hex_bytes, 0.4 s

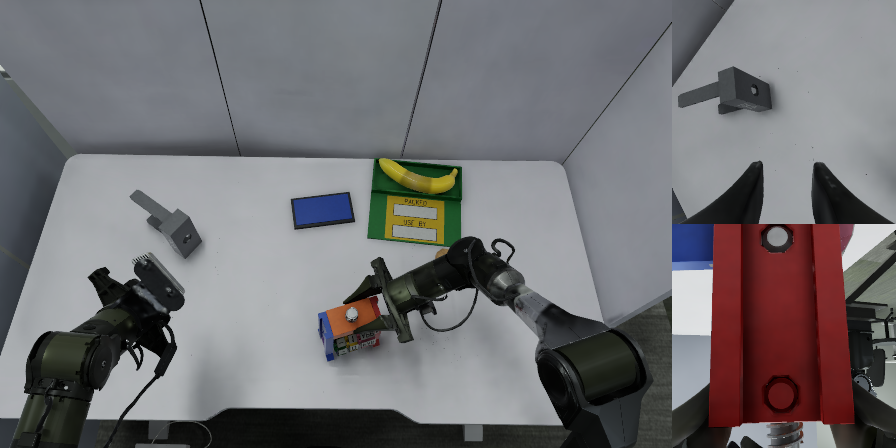R 49 807 240, -81 54 -25, 29 0 -96, 46. L -253 687 231, 4 81 59, 65 43 -63, 27. Camera 952, 2 89 46, 100 -2 0

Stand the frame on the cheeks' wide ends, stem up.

7FA801808800800800FF5800800800800800800BA6
